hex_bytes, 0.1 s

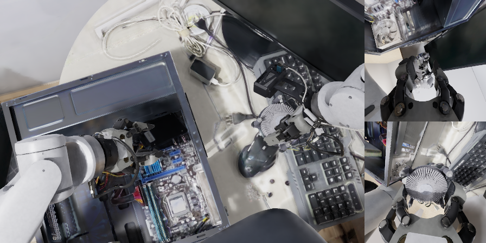R 206 1037 229, -41 91 -2, 63 29 72, 98. L -63 966 186, 62 71 32, -18 -27 95, 39. Camera 1277, 0 97 22, 100 0 0

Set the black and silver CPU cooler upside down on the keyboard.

7648CB8757967D97D480887B7E58EC7969A581DBBA
